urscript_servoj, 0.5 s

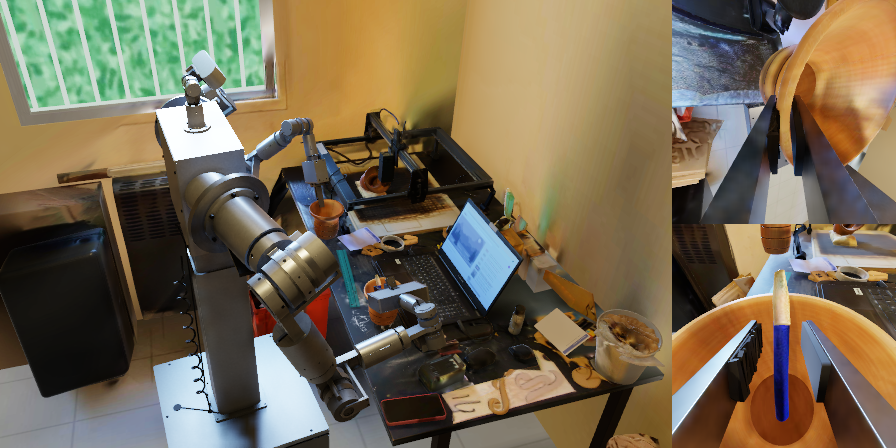R joints 111 -76 -79 -76 65 92 -81, 423 -158 108, 0 90 -44, 100 0 0, 28. L joints 60 62 -69 -112 -56 108 -59, 401 331 147, 0 -48 -88, 0 -88 48, 6. Camera -259 -1455 1356, 31 77 -56, 93 -37 0
servoj([1.9323, -1.3341, -1.3823, -1.3195, 1.1361, 1.6037, -1.4093]) # right
rq_move(180) # right
servoj([1.0470, 1.0862, -1.1981, -1.9472, -0.9843, 1.8831, -1.0245]) # left
rq_move(238) # left

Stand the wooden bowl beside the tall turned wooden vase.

servoj([1.9382, -1.3047, -1.3636, -1.3785, 1.1554, 1.6590, -1.3580]) # right
rq_move(181) # right
servoj([0.9122, 1.3544, -0.9869, -1.7644, -0.8002, 1.8323, -1.1361]) # left
rq_move(255) # left
